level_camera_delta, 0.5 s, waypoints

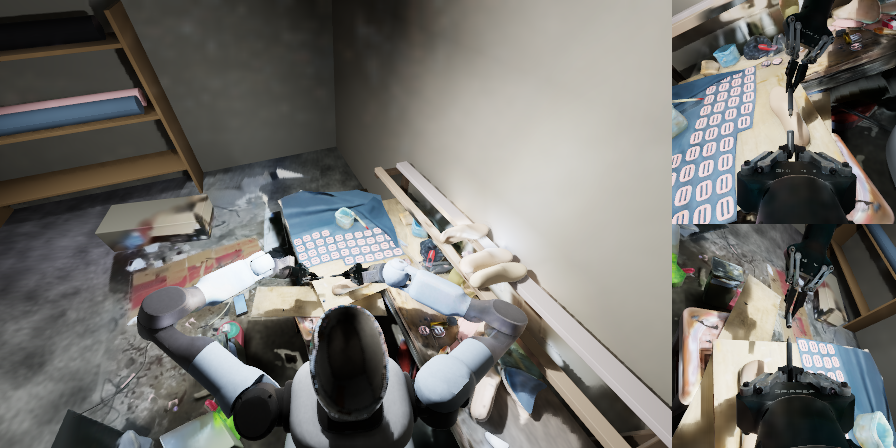R 1 1035 641, -65 65 39, -12 -60 79, 9. L -112 1046 633, 64 73 24, 9 24 -97, 10. Camera 1200, -2 74 67, 100 3 0

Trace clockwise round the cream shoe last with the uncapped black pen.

R470503498500500500491 L500500500500500500490
